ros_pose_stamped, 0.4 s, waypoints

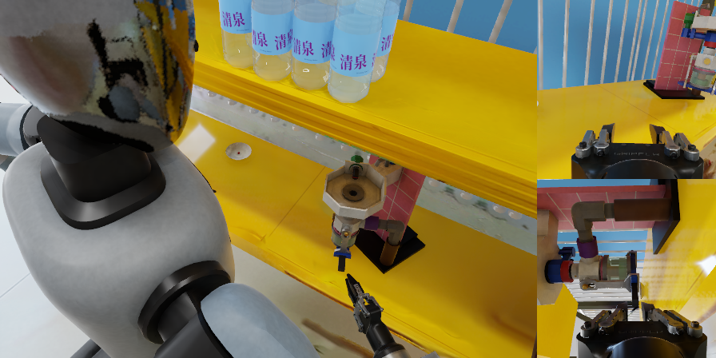R 396 -66 70, 32 95 1, -1 1 -100, 19. L 282 346 69, 87 -42 -24, -40 -91 14, 48. Camera -61 -361 924, 42 56 -71, 80 -60 0
right_pose: {position: {x: 0.3964, y: -0.0665, z: 0.0695}, orientation: {x: -0.695, y: 0.119, z: -0.109, w: 0.701}}
right_gripper: {position: 0.0194}
left_pose: {position: {x: 0.2822, y: 0.3459, z: 0.0695}, orientation: {x: 0.777, y: -0.121, z: 0.591, w: 0.181}}
left_gripper: {position: 0.0482}

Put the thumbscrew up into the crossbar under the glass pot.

right_pose: {position: {x: 0.3962, y: -0.0665, z: 0.0693}, orientation: {x: -0.695, y: 0.119, z: -0.109, w: 0.701}}
right_gripper: {position: 0.0198}
left_pose: {position: {x: 0.2440, y: 0.5108, z: 0.0443}, orientation: {x: 0.785, y: -0.090, z: 0.607, w: 0.077}}
left_gripper: {position: 0.0478}
